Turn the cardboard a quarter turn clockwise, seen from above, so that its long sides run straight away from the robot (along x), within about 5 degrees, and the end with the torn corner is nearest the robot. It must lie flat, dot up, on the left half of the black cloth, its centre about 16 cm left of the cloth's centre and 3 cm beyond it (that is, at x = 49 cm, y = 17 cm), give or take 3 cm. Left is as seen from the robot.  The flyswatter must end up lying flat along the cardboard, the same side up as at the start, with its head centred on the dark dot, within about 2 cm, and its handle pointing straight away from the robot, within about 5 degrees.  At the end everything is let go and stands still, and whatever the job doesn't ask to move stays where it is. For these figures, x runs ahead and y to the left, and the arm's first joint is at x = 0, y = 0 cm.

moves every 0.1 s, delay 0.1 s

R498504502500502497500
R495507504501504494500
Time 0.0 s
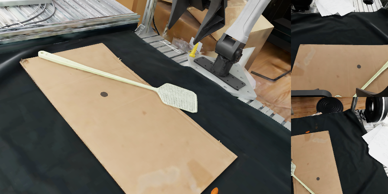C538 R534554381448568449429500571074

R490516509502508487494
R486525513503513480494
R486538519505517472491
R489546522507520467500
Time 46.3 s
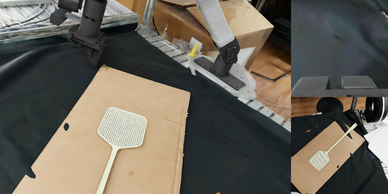C538 R485610416489599497512504599000

R496498503
R494499503
R494499503
R494499502
R494499501
R494499501
R495499501
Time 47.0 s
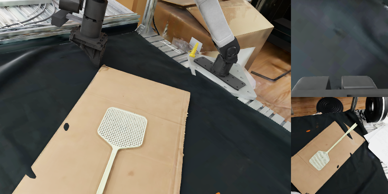C538 R487610416491600497512504599000

R495499501
R497499501
R498499501
R499499501
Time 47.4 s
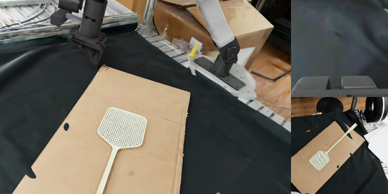C538 R486610416489599497512505599000

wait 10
R502500496
R505500492
R508500486
R511501482
R514503482
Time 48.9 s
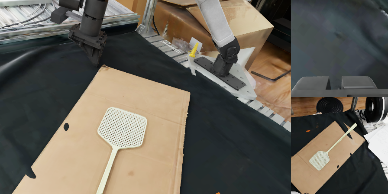C538 R485609416488599497514505599000

R516505484
R519506491500501498500
R521506496501503498500
R526505497501505498500
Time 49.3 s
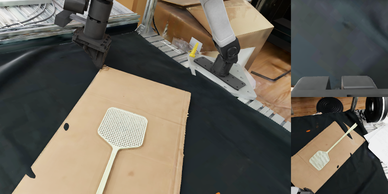C538 R490609412488599496514505599000

R530505496501505498500
R536505495500506498500
R538505494500506498500
R540505493500507498500
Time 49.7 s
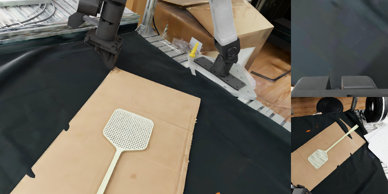C538 R499608413489599498521505598000

R539505492500508499500
R540506490500509499500
R541506489500509498500
R541507489500510498500
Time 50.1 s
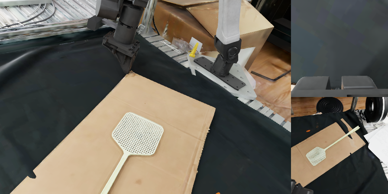C538 R511608412489599498529505596000

R541507489500510498500
R541507488501510498500
R540506488501510498500
R536506488501510498500
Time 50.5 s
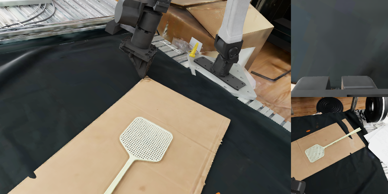C538 R524608410489599499538505592000

R533507490500509498500
R526508492500507497500
R520508494501506498500
R514508496501504497500
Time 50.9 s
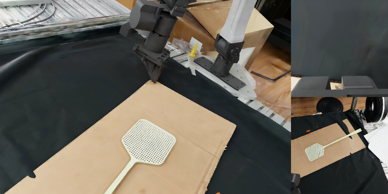C538 R532607407489599499545506589000

R511507498501502497500
R509508499501500497500
R509508499501499497500
R509508499501499497500
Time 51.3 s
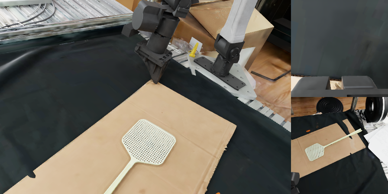C538 R533607406488599500548506588000

R509507499501499497500
R509507499501499497500
R508506500501499497500
R507505501501499497500
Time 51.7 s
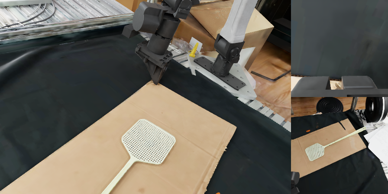C538 R534608406488599500548506588000

R505504501501500497500
R505504502
R504503502
R504503502
R504503502
R504503502
R504503501
R504502501
R504502502
R504502502
R504502501
R504502501
R504502502
R504502502
R504495502
R504487502
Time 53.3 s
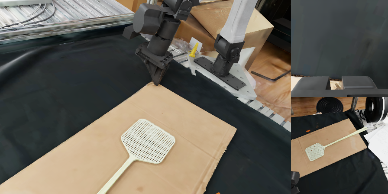C538 R534608406489599500548505588000

R511477496501498498500
R515469490501497498500
R527470474500495500500
R536473462498494501500
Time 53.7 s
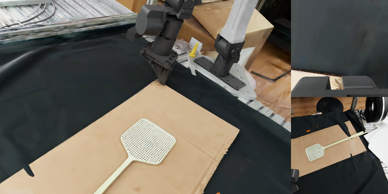C538 R540606405496600503545499589000

R540477453497493503500
R542482452496495502500
R540486454496497501500
R537488455495498501500
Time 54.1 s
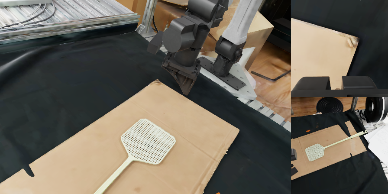C538 R557603392499600505532496595000

R532489457494499502500
R528490456494499502500
R522491457493500502500
R518491457493500502500
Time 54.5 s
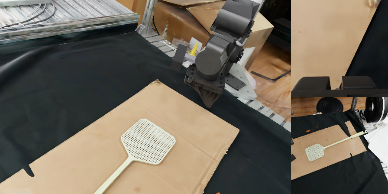C538 R570603383501600506525494597000

R514493462492501502500
R511495464492501502500
R503499471492502502500
R496502474491502503500
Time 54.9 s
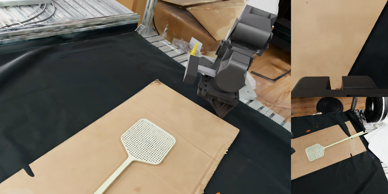C538 R579604376503600507522493597000

R491503476491502503500
R491503478491502504500
R492503481492501503500
R492503483492501503500
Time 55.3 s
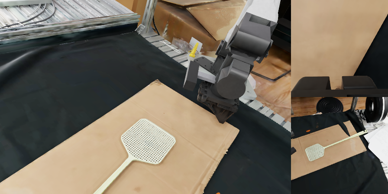C538 R580607374503600507523493597000

R492502483492501503500
R492500483492501504500
R492498483492501504500
R492498483492501504500
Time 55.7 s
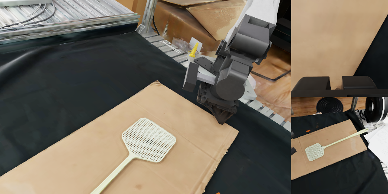C538 R580608374504600507523493597000

R492498483492501504500
R492498483492501504500
R492498483492501504500
R492498483492501504500
R492498484492501503500
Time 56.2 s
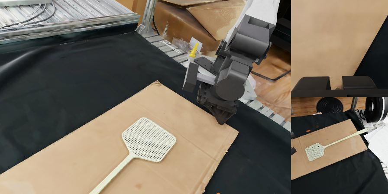C538 R580608373504600505523494597000

R493498487494500503500
R495498492496500502500
R496498497
R498498500
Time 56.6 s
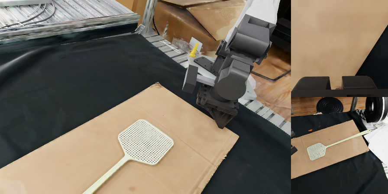C538 R579608369502600499524500597000

R498499502
R499499503
R499499503
R500499503
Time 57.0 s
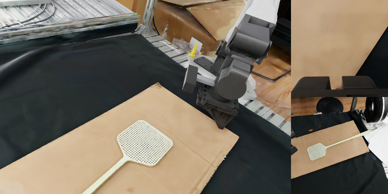C538 R579608369502600498524501597000

R500499503
R500499503
R500499503
R500499503
R500499503
R503499505
R506500507
R511500510
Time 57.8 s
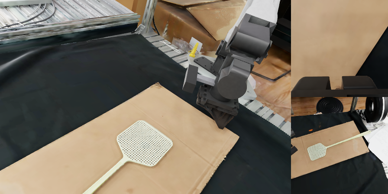C538 R579608369501600498524502597000

R515502514
R520503518
R525504521504500497500
R527504523505500495500
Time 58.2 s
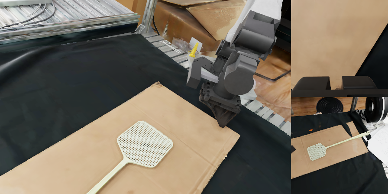C538 R579607369497600495524505597000

R528505523505500495500
R525505522505500494500
R523505521505500494500
R518505518505500494500
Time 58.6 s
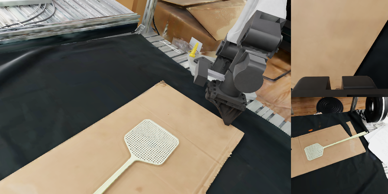C538 R584607372495600494523507597000

R516505516506500494500
R515505515506500494500
R515505515506500494500
R515505515506500494500
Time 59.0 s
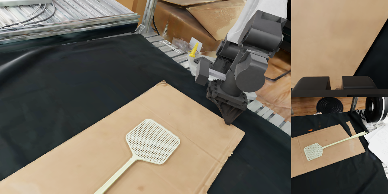C538 R585607373495600494524507597000

R515505515506499494500
R514504515506499494500
R511503513505499494500
R507502509504500496500
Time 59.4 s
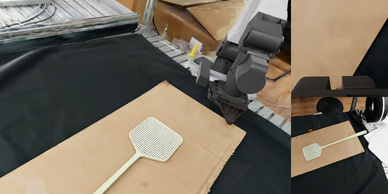C538 R587608374497600496524505597000

R503501505
hold
hold
hold
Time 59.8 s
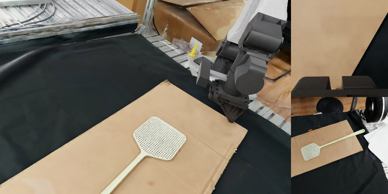C538 R589608377501600499524501597000

R498501499
R498501499
R499501499
R499501499
R499501498
R499500498
R499500498
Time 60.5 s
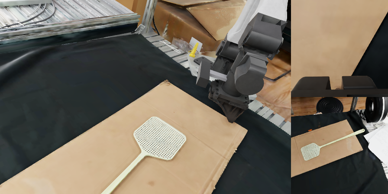C538 R589608377501600500524500597000

R499500498
R499500498
R496500502
R494500506
R490500511
R488500517
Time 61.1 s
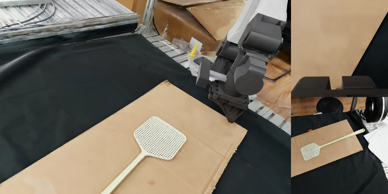C538 R589608377502600500524500597000

R487499519
R487499518
R490495513500498503500
R492490510501498503500
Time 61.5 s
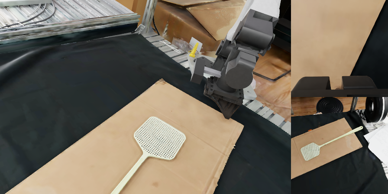C538 R587608381504600498525501597000

R491483509500498503500
R489478508
R477479511500501503500
R467481510497502503500
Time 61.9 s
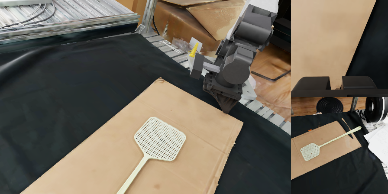C538 R585606385504600502524497597000

R455484513495503504500
R450487516495502505500
R445488519495501505500
R440489521495500506500
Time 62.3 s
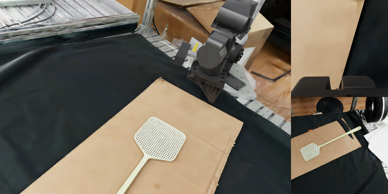C538 R573604392504600503533496594000

R434490523495500506500
R430492525496499506500
R429494527496499506500
R428494528496499507500
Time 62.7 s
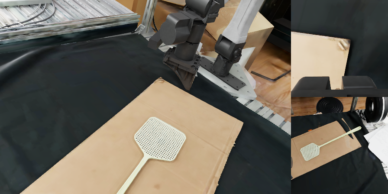C538 R555603401504600501540497592000

R432493526496499508500
R436493523497498508500
R445494518497498508500
R451494516498498507500
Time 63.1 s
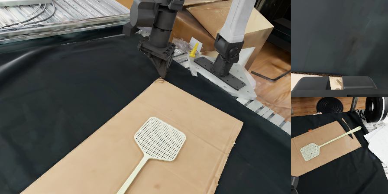C538 R536603411503600500544499590000

R462496512498498506500
R469496509498499506500
R479500505498499505500
R484503502498499505500
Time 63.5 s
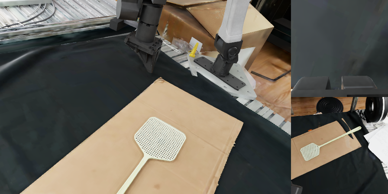C538 R528604415502600499545499590000

R486505499498499506500
R487506497498499507500
R491507497498499506500
R494508496498499505500
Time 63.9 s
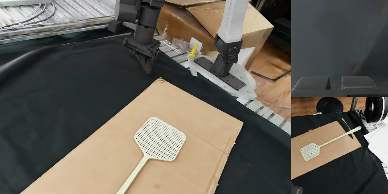C538 R527606415502600499544500590000

R494506496498500505500
R493505495498500505500
R493503494498500505500
R492502494498500505500
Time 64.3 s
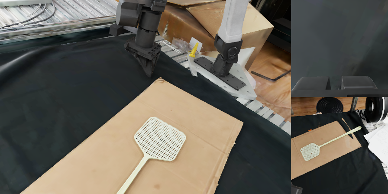C538 R529609415502600499544500590000

R491500495498500505500
R491499495498500505500
R490499496498500505500
R491498496498500505500
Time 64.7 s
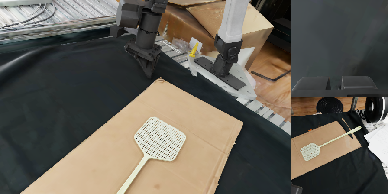C538 R529609415502600499544500590000

R491498496498500505500
R493498496499500504500
R494498497499500503500
R496497498
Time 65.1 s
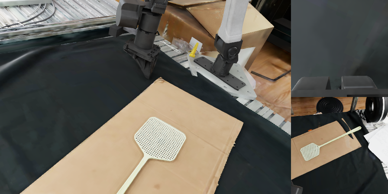C538 R527610414499600499543502590000

R498497499
R499497499
R499497500
R499497500
R499497500
R499497500
R499498500
